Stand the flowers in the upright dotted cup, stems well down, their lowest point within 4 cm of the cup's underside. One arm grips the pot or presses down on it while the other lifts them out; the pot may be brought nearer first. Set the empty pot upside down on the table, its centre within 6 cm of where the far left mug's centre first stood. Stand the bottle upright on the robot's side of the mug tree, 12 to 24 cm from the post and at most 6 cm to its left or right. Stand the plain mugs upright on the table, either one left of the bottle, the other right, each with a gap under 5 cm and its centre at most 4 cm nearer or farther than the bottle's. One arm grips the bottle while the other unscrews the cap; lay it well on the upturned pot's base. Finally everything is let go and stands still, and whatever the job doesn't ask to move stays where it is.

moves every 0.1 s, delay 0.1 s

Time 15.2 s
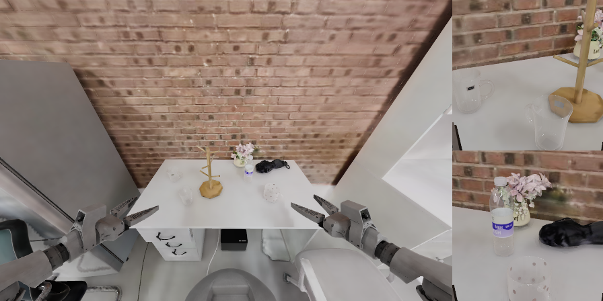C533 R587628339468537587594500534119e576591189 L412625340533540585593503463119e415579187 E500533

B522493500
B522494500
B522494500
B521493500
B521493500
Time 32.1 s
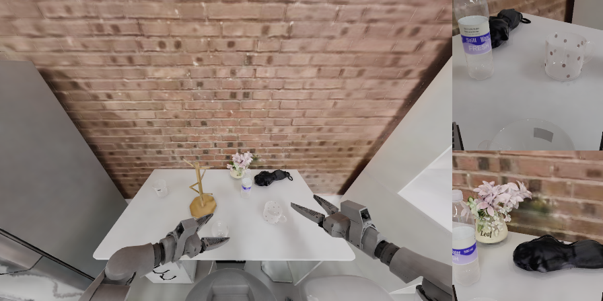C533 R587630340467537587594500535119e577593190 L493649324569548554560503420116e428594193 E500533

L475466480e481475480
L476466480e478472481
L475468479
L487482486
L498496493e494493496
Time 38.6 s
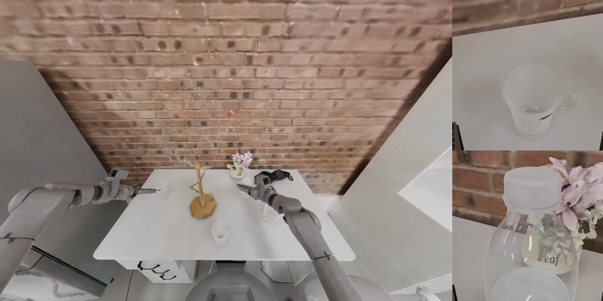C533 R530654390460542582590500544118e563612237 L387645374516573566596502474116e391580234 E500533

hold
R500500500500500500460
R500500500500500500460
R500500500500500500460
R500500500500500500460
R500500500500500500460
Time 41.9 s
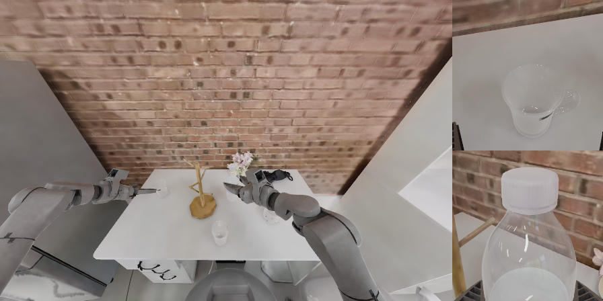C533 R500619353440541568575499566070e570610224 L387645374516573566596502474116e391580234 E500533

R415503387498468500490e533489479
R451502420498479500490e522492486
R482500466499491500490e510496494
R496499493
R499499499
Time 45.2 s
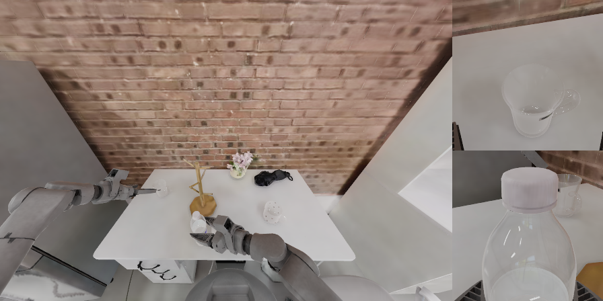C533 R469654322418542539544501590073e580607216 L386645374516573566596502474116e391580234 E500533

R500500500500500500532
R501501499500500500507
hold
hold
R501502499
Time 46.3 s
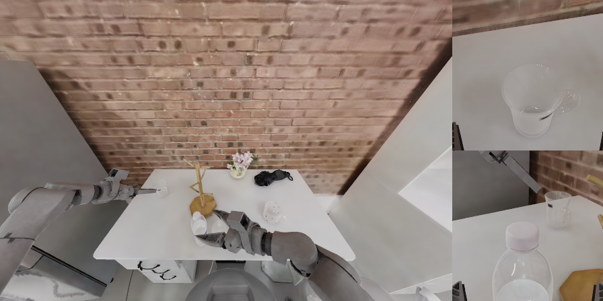C533 R482636316418541540544500590107e589601208 L386645374516573566596502474116e391580234 E500533

R517480483499499500509
R504496490
R501501497
hold
hold
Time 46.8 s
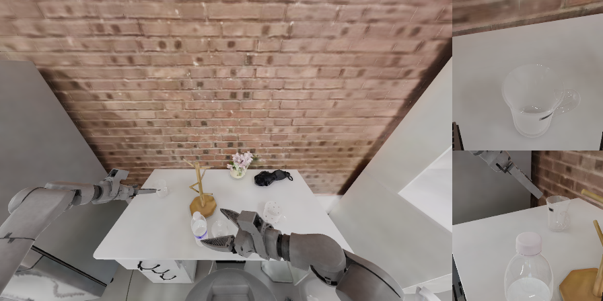C533 R488629312418542540544501590118e592598204 L386645374516573566596502474116e391580234 E500533

R505502510500502499500e497503502
R518511538501509498500e489511510
R537522576502519497500e479520522
R554528605502527496500e469527534
R564528619501531497500e459531547
R565524620500531498500e453529557
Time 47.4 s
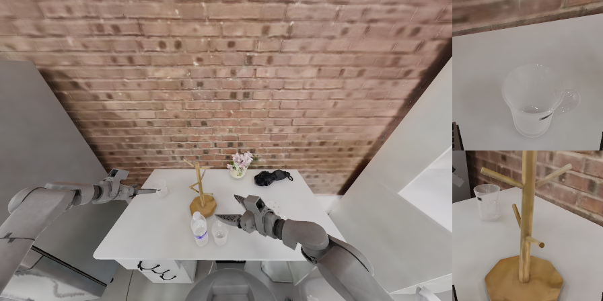C533 R504639343435544561568498574118e584604212 L386645374516573566596502474116e391580234 E500533

R560519613499531499500e451523564
R549514600498528501500e451514566
R533509583497523502500e454506564
R520504566496518502500e460499557
R509500548497513501500e469496544
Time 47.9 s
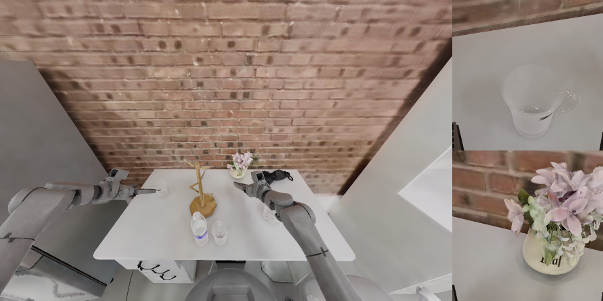C533 R527649391470548582594500534118e562612239 L387645374516573566596502474116e391580234 E500533

R502498529498507500500e481496528
R498498512e491498512
R499498504
hold
hold
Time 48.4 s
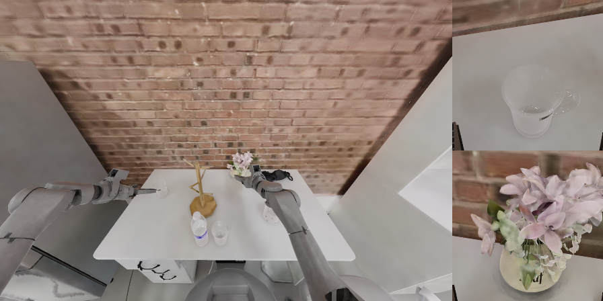C533 R528649402478550584597502525118e554611251 L387645374516573566596502474116e391580234 E500533

hold
R499502502e499500501
R498505507e499499505
R497508515501500500500e498498511
R496509523e498497517
R494512528502499501500e497495522
R493513532e496494527
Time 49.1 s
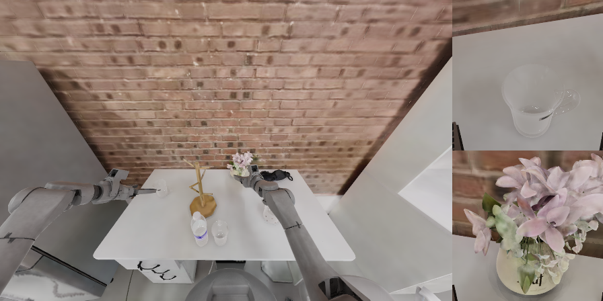C533 R527654407477550584597501525118e553610255 L387645374516573566596502474116e391580234 E500533

R493515535502499501500e496492530
R494514536503499500500e496490532
R492514535503498501500e496488533
R492512532502498501500e495486533
R494510530e495485533
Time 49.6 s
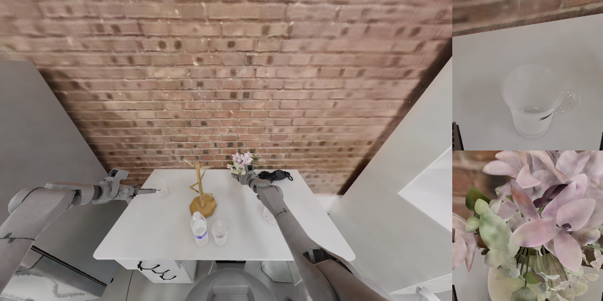C533 R523666424475548584596502528118e551605271 L387645374516573566596502474116e391580234 E500533

R496508528502499500500e496484531
R495506525503498500500e496484529
R494503520503498501500e496484525
R496501517e497485522
R498499513e498487518
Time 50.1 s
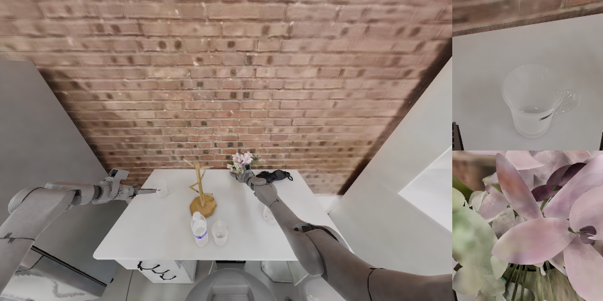C533 R521671433473546585595501530118e549599283 L387645374516573566596502474116e391580234 E500533

R498498510e498490513
R497497506501499500500e498493508
R498496504e499497504
R500496503
R501497502
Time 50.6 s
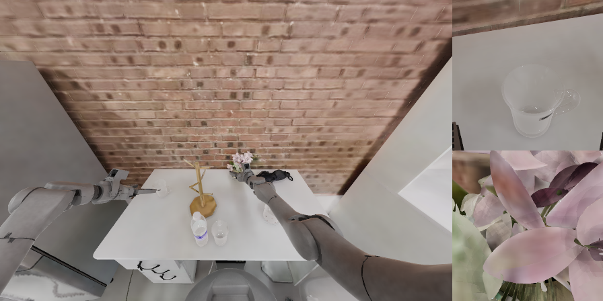C533 R520672436472546585595501531118e548595288 L387645374516573566596502474116e391580234 E500533

R500497501
R500497501
hold
hold
hold
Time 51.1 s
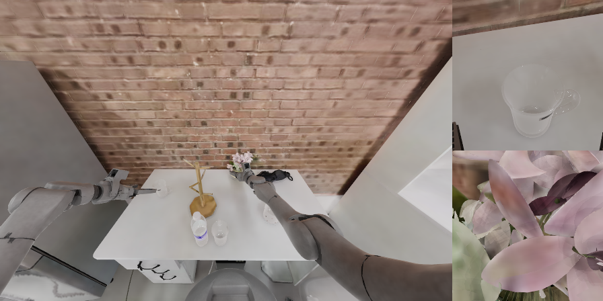C533 R520671437472545585595501531118e548595288 L387645374516573566596502474116e391580234 E500533

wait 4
R501501500500500500460
R501500500500500500460
R500501500500500500460
R500501500500500500460
R500501500500500500460
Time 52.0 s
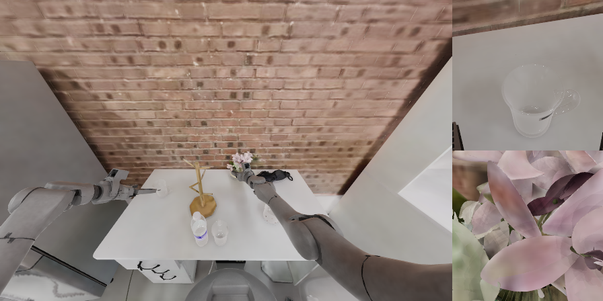C533 R520671437472544585595501531097e548595288 L387645374516573566596502474116e391580234 E500533

R500501500500500500460
R500492500
R500483500
R500468487
R499462473
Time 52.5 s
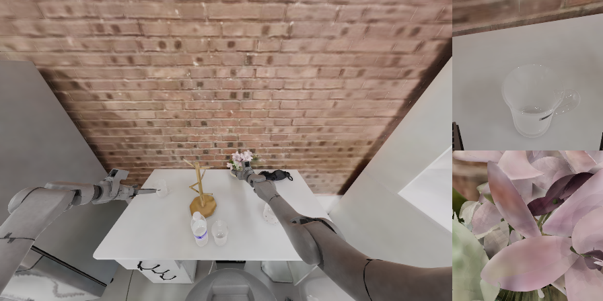C533 R520666436472545585595501531097e549597284 L386645374516573566596502474116e391580234 E500533

R500461464
R501464463
R501462464
R500461465
R499461465
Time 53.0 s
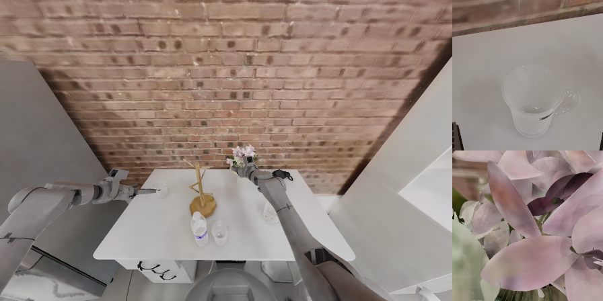C533 R520645420472544585595502531097e551607267 L386645374516573566596502474116e391580234 E500533

R497460465
R498477479
R499492493
hold
R500498501
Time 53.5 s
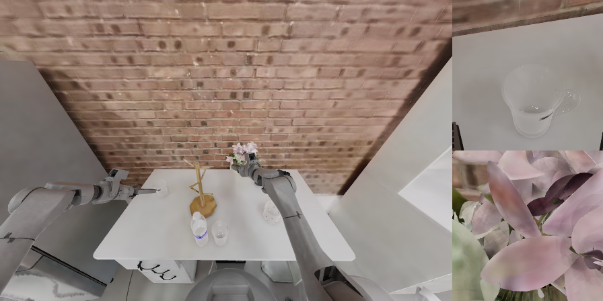C533 R519634409472545585595502531096e552609259 L386645374516573566596502474116e391580234 E500533

R500498501
R500498501
R500498500
hold
hold
R501502498500501499490e501501496
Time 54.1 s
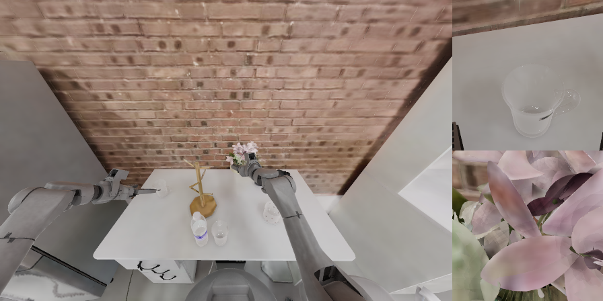C533 R519633409472545585595501531096e552610257 L386645374516573566596502474116e391580234 E500533

R505510491502502497490e505504485
R509520479503503495490e512508468
R510528464504503493490e519509453
R509532450505504493490e524507439
R506535435505504495490e528501429
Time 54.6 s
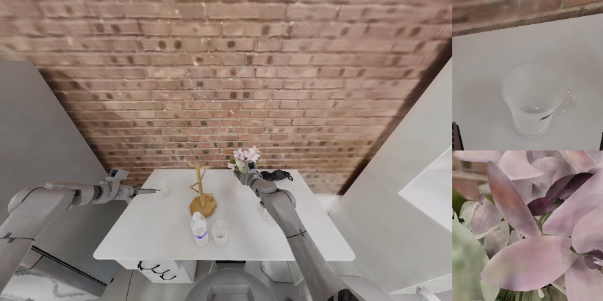C533 R523641400480541589596491526096e557611245 L386645374516573566596502474116e391580234 E500533

R503535421504505497490e532493422
R501532408502505500490e534484420
R500528399500506503490e535475421
R502524394498507505490e534466426
R505519396496507507490e532461435
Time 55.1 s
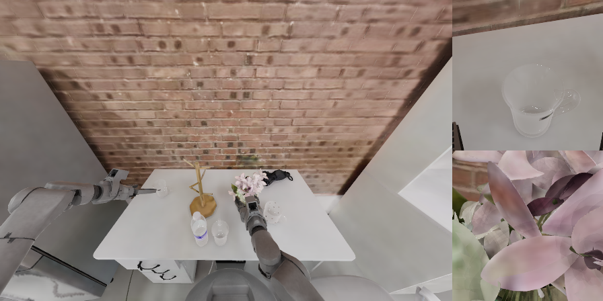C533 R525654359490536593598488515096e573605210 L386645374516573566596502474116e391580234 E500533

R509515404494508508490e529460446
R510512416493508507490e524462458
R509508435494507506490e518470470
R507505460496504504490e512480482
R503502483498501502490e506491493
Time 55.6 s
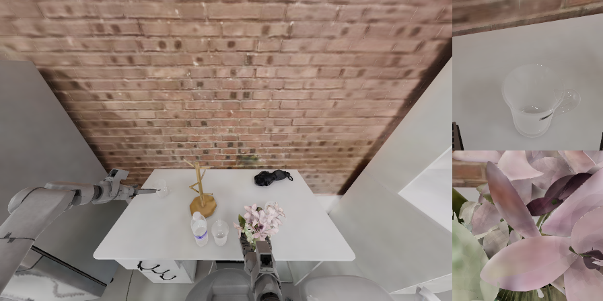C533 R529659319498543590600500502096e585589188 L386645374516573566596502474116e391580234 E500533

R501500495
hold
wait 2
L502504507e501502505
L507515523500499499500e504506520
L511525541e506508537
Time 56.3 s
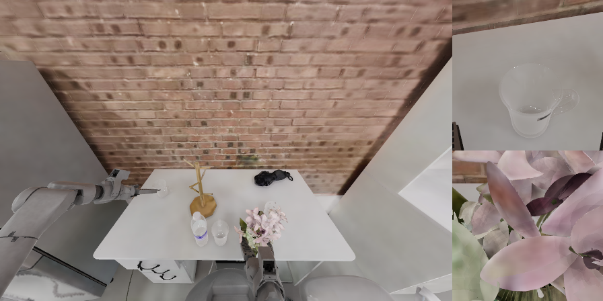C533 R529659316498545589600501502096e587587186 L388648375517574566596502474116e391581236 E500533

L513526551e508506546
L510519550e508502544
L504508537502499501500e506499531
L499498519e502499514
L499497507
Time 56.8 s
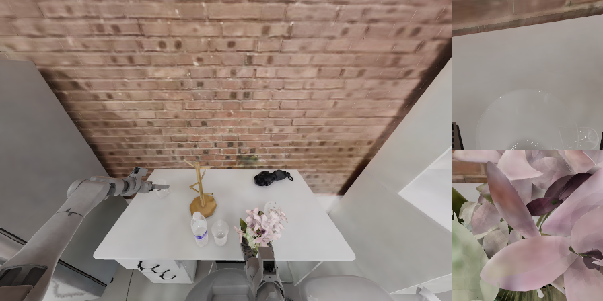C533 R529659316498545589600501502096e587587186 L393659395516573566597502474116e394583254 E500533

hold
hold
hold
L499500500500500501460
L499500500500500501460
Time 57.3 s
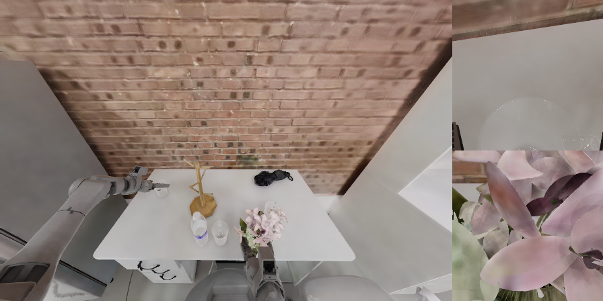C533 R529659316498545589600501502096e587587186 L393659395516573566597502474107e394583254 E500533

L500499500500500500460
L500500500500500500460
L500500500500500500460
L500500500500500500460
L500492500
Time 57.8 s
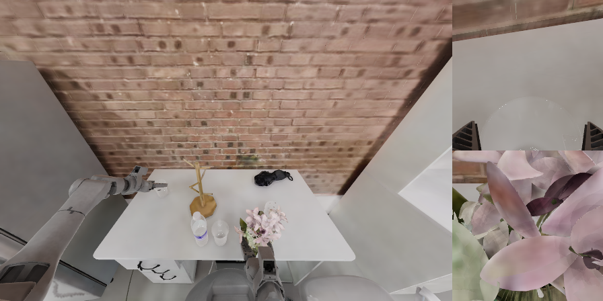C533 R529659316498545589600501502096e587587186 L393659395516573566597502475087e394582254 E500533

L500484500
L500468500
L501459500
L500463492
L499470484
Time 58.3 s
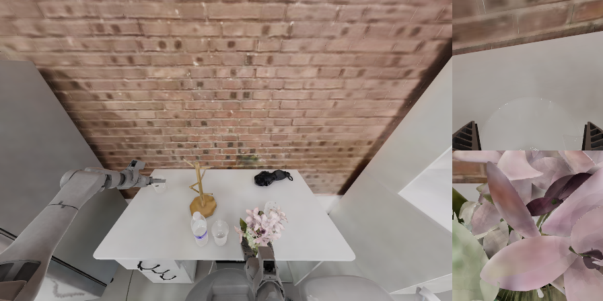C533 R529659316498545589600501502096e587587186 L392647395515573566597503475087e392580253 E500533

L501488485
L503500492
L503501497
L503499499
L503499499
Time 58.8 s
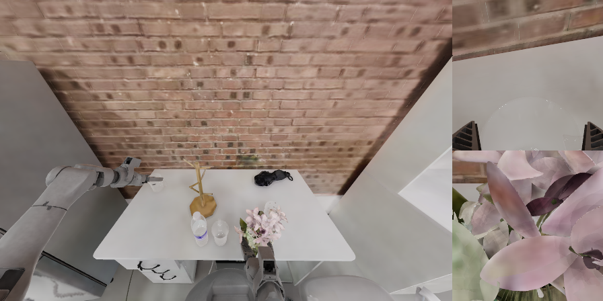C533 R529659316498545589600501502096e587587186 L392641391515573566597503475087e390579250 E500533

hold
hold
hold
L503501497501502500490e500501496
L513505490502506500490e499502488
L527511479502512501490e499502478
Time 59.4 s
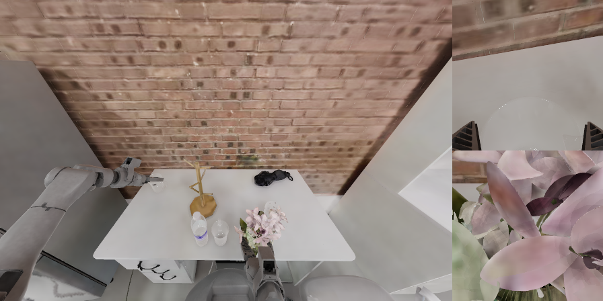C533 R529659316498545589600501502096e587587186 L394641390517573567596502472087e390579248 E500533

L541517464502519502490e498501469
L552521448502524502490e498499461
L561525432501527502490e497495456
L566526417499530502490e497491455
L565525407498531502490e498488457
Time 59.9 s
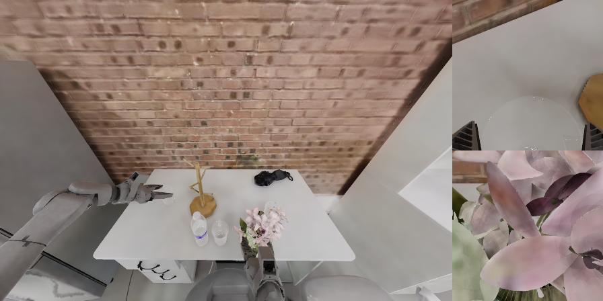C533 R529659316498545589600501502096e587587186 L424649363543571556575506434087e389577230 E500533

L559521404497529501490e498485461
L549517409496526500490e498484467
L536512425496521500490e498487476
L521507453498513500490e499491485
L508503481500505500490e500496493
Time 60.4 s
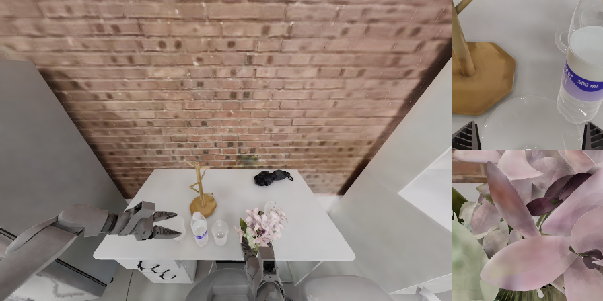C533 R529659316498545589600501502096e587587186 L446655327561573532545502411087e389572216 E500533

L500502495
hold
hold
hold
hold
hold
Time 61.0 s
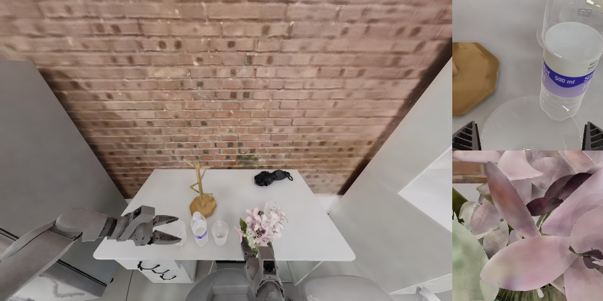C533 R529659316498545589600501502096e587587186 L447656324562573531542502409087e389571215 E500533

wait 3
L500503501
L500505501
L501505501e494491506
L501503502e492488507
L501503498499501501531
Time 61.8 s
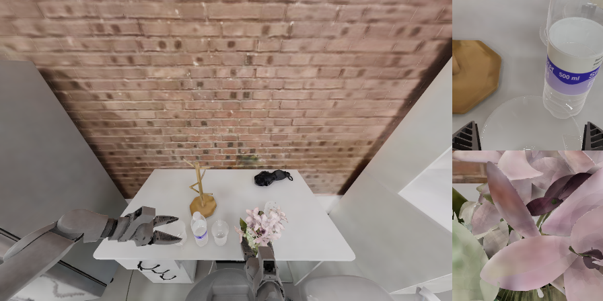C533 R529659316498545589600501502096e587587186 L447658324561572531543503410087e388570216 E500533

L501501498499501500531
L501500499500500500528
L502500499500500500506
L502499499
hold
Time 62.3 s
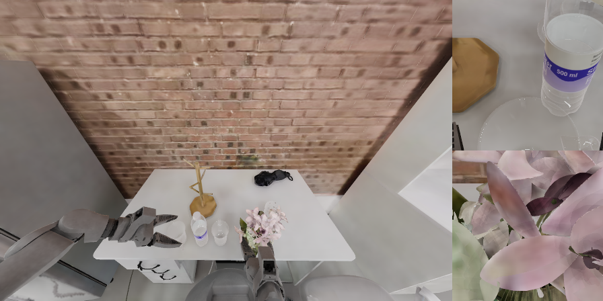C533 R529659316498545589600501502096e587587186 L447658324561573530542503409116e387568216 E500533

hold
L500490500
L500480500
L506470497
L511466495e493480495
L513464494e493478496
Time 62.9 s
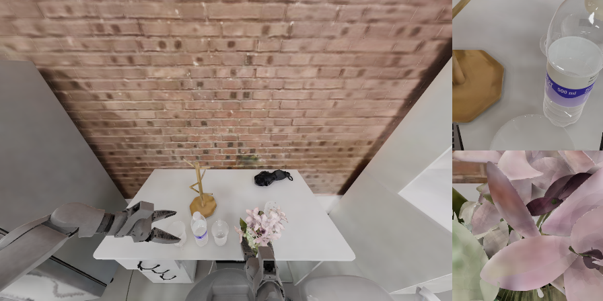C533 R529659316498545589600501502096e587587186 L448648325561573531543503410116e386565215 E500533

L511466493
L512465494499500500488
L513464494499501500488
L508479496499501500494e497489500
L503495497e497492501
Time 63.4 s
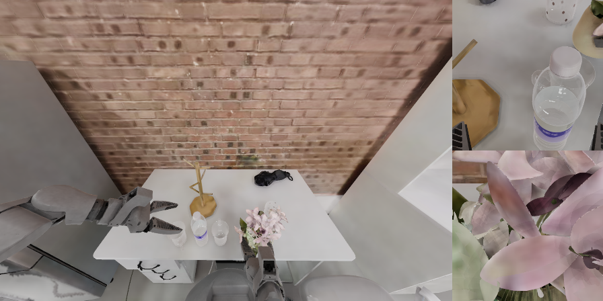C533 R529659316498545589600501502096e587587186 L453630323561573531542503409103e384558213 E500533

L500501498
hold
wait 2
L504499501500500499500e500502501
L516499502501503497500e501508507
L533497505501506495500e501515516
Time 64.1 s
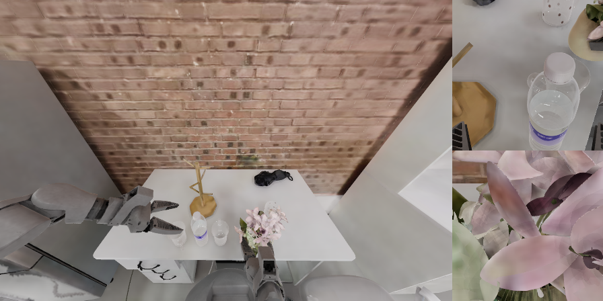C533 R529659316498545589600501502096e587587186 L455630323562573529541502409103e384557214 E500533

L546493508502508493500e501520525
L554489509503511493500e502522531
L559486508504513493500e503522537
L559483507505514493500e503519541
L556483504505514495500e504515543
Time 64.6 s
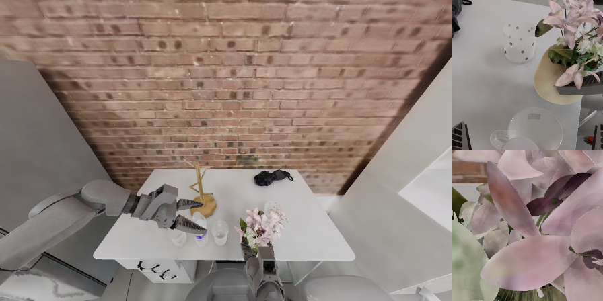C533 R529659316498545589600501502096e587587186 L482629323575563518524498403103e384566228 E500533

L550483500504514496500e504511543
L543484498504514497500e505507541
L533487498503512499500e504503535
L523490499503509500500e503500527
L512493501503505500500e502499516
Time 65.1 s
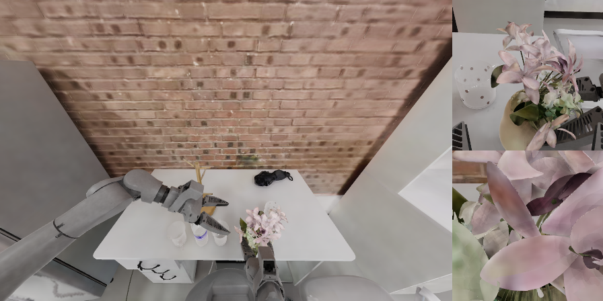C533 R529659316498545589600501502096e587587186 L506624319581558501500501400103e386571247 E500533

L504496502e500499506
hold
hold
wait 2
L503502501e501501502
L512508503499499500500e504505507
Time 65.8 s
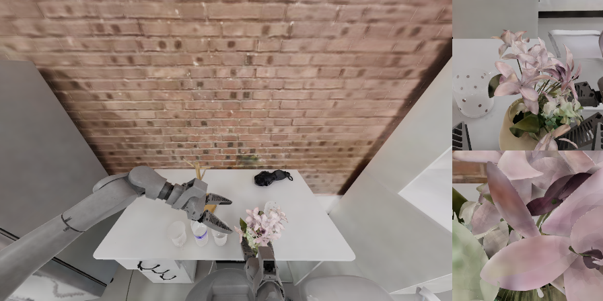C533 R529659316498545589600501502096e587587186 L507623319581558500498503400103e387572250 E500533

L524515507500497499500e508510513
L534520509500496499500e511514518
L540523507500497499500e514515522
L542524506e516515525
L541523504502498500500e516513525
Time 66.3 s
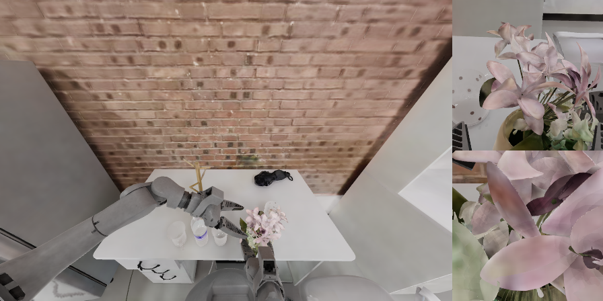C533 R529659316498545589600501502096e587587186 L525636320582557502502500400103e392577259 E500533

L536520502502498501500e515510522
L527516501e513507518
L516509502502500501500e508504512
L506502503e504501505
L501499503
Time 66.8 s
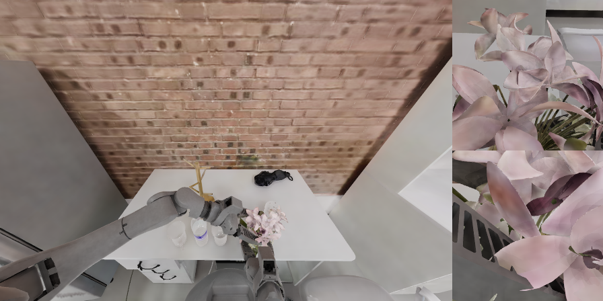C533 R529659316498545589600501502096e587587186 L537643319581558503503502400103e397581266 E500533

L500500502
hold
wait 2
L500500501500499501460
L500500501500499500460
L501498500500500500460
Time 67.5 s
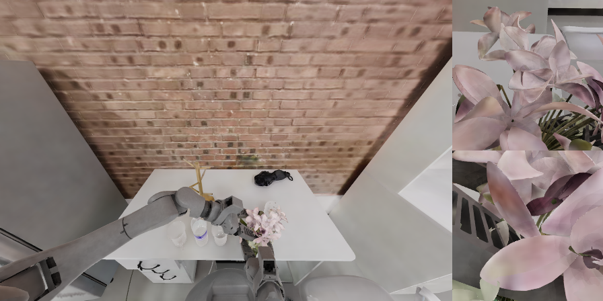C533 R529659316498545589600501502096e587587186 L537643320581559504503502400073e397581267 E500533

L500499500500500500460
L500500499500500500460
L500499499500500500478
L500499499500500500492
L500499499500500500495
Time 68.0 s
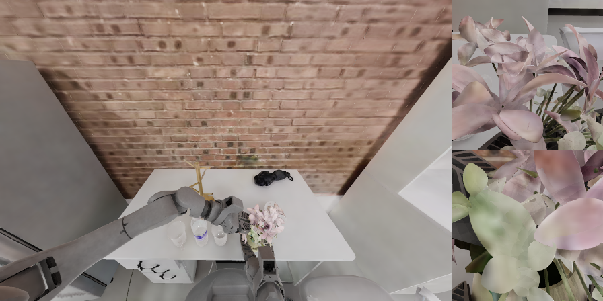C533 R529659316498545589600501502096e587587186 L537643320581559504504502400012e397581267 E500533

hold
hold
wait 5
L499494500
L499488500
L498479501
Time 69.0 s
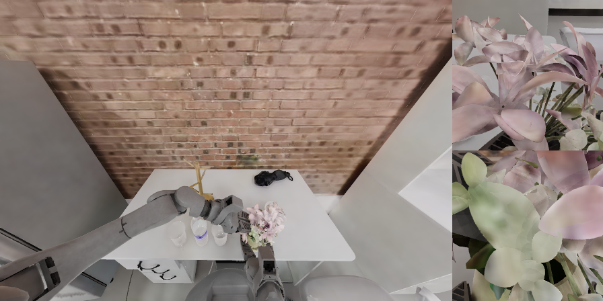C533 R529659316498545589600501502096e587587186 L537641320581559504504502400011e397581267 E500533

L497473502
L497468501
L496467500
L496467501
L495469501
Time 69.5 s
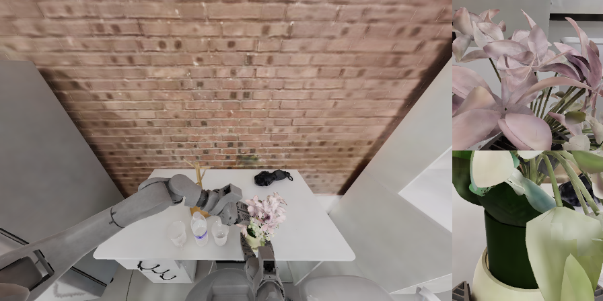C533 R529659316498545589600501502096e587587186 L535627321581558505504502400010e394577268 E500533

L496473501
L497477501
L499487501
L500495500
L500498499
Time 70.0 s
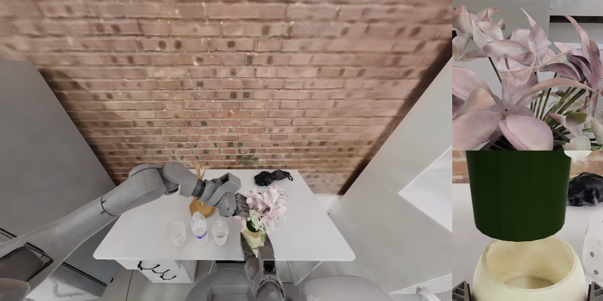C533 R529659316498545589600501502096e587587186 L534617322581559505504502400009e393574270 E500533

hold
hold
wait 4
L505501508500499499500e503503503
L517504526499494497500e513510512
L533509549499489495500e526518524
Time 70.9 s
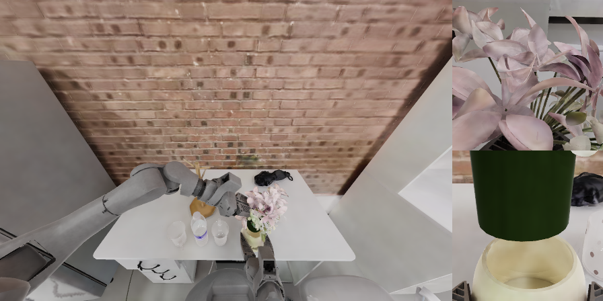C533 R529659316498545589600501502096e587587186 L535618323581558505505501400009e395575272 E500533

L547514561499487495500e539521534
L557519562500487497500e550519541
L560522555501489500500e555513543
L557522544502491503500e555506540
L547517532503494504500e547500532
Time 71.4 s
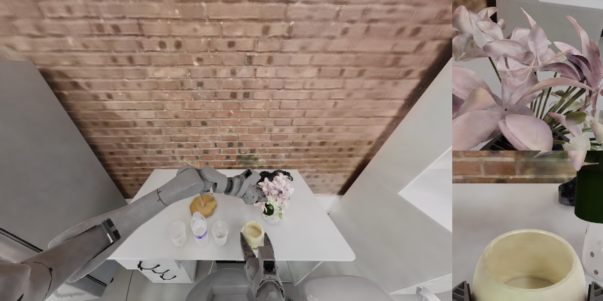C533 R529659316498545589600501502096e587587186 L558631350580557521526499403009e414583288 E500533

L530509518503497503500e530498519
L513502509e513498508
L503500504
L500500502
hold
